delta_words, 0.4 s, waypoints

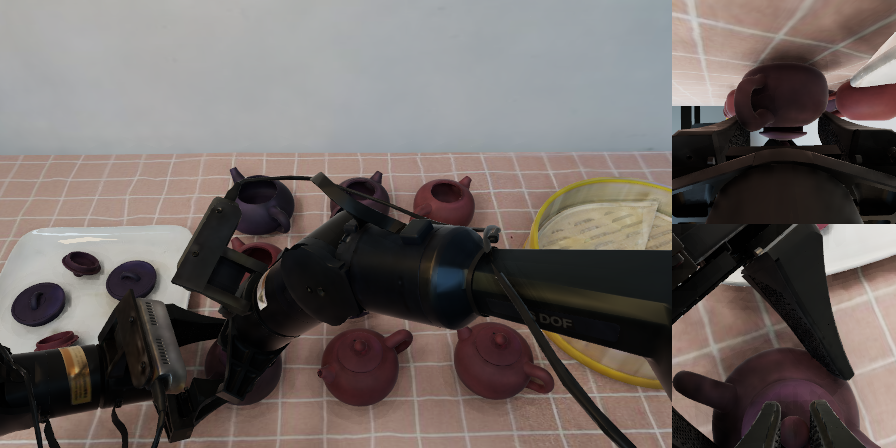R -103 475 291, -46 85 25, 31 -11 94, 12. L -113 501 290, 83 40 39, -42 -2 91, 64. Camera 554, -1 73 69, 100 1 0

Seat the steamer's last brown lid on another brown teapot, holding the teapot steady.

R left 3 down 8 near 6 tipnear 1 tipright 1 close 5 L left 2 down 9 near 3 tipnear 1 tipleft 1 close 1
